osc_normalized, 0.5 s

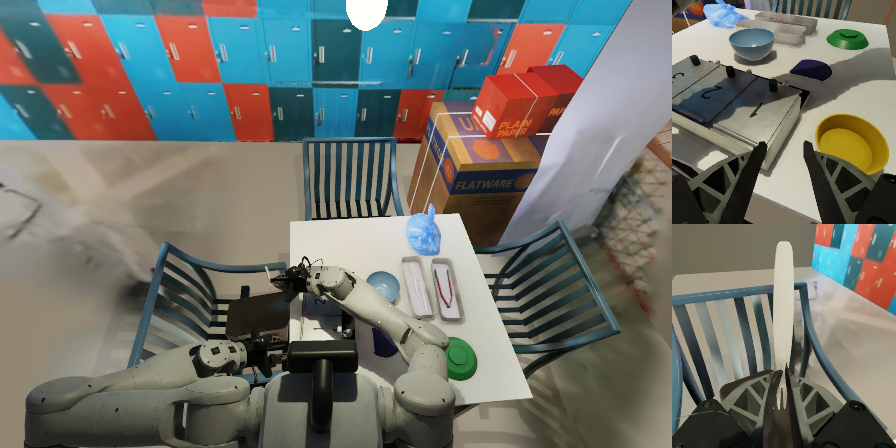R 469 183 157, 26 87 -41, 96 -29 0, 9. L 245 113 140, 35 -74 -58, -90 -43 0, 35. Camera -123 -10 1219, 62 -2 -78, -1 -100 2

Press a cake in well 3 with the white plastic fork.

[-0.044, 0.188, 0.003, -0.015, 0.002, 0.027, 1.00, 0.000, 0.000, 0.000, 0.000, 0.000, 0.000, 0.12]
